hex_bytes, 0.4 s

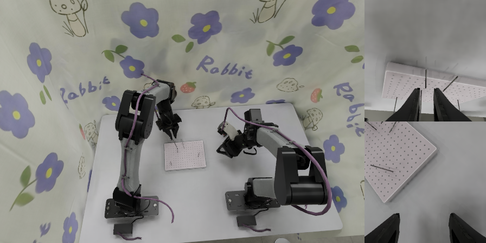R 159 825 370, -57 81 14, 60 29 74, 46. L -53 854 437, 20 88 -43, 91 0 42, 13. Camera 898, -1 86 52, 100 1 0

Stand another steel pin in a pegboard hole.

8008008008008008007B586B8128897DC826807DD0
